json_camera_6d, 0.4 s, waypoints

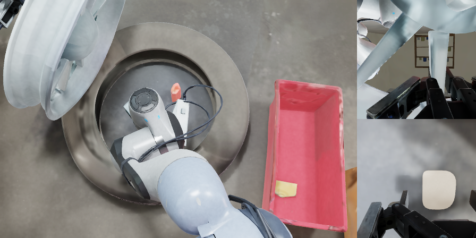R -68 66 1168, 4 32 95, -7 95 -32, 88. L -234 -241 804, 90 43 5, 40 -87 30, 17. Camera 1163, 0 -33 -94
{"right": {"position": [-0.068, 0.066, 1.168], "rotation": [0.997, 0.052, -0.060, -0.068, 0.946, -0.318], "gripper": 0.088}, "left": {"position": [-0.234, -0.241, 0.804], "rotation": [-0.172, 0.250, 0.953, 0.395, -0.868, 0.299], "gripper": 0.017}}

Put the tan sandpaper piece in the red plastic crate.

{"right": {"position": [-0.078, 0.078, 1.195], "rotation": [0.996, 0.082, -0.028, -0.086, 0.939, -0.334], "gripper": 0.088}, "left": {"position": [-0.234, -0.241, 0.804], "rotation": [-0.172, 0.250, 0.953, 0.396, -0.868, 0.299], "gripper": 0.000}}
